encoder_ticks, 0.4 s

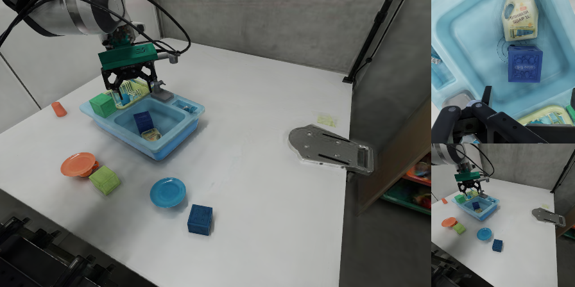R joints -12 41 22 -102 -24 139 -25, 649 98 177, 1 -1 -100, -76 65 -1, 88. Camera 215 -373 572, 63 28 -72, 41 -91 0
1914,2519,2299,889,1780,3625,1763,88

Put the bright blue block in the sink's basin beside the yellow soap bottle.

1907,2513,2303,879,1786,3627,1755,88
